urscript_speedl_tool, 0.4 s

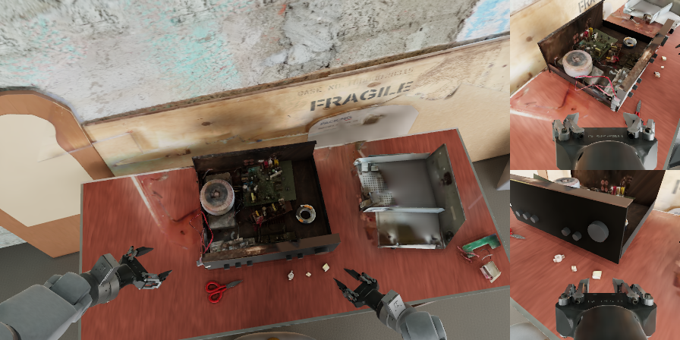R 232 1278 228, -51 63 59, 76 1 65, 41. L -271 1120 242, 46 77 44, 69 0 -72, 80. Camera 1331, -2 91 41, 100 2 0

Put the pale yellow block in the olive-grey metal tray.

speedl(in_tool([0.008, -0.004, 0.009, 0.01, -0.07, -0.02]), a=5) # right
rq_move(154) # right
speedl(in_tool([0.017, -0.009, -0.023, 0.04, 0.01, -0.06]), a=5) # left
rq_move(52) # left
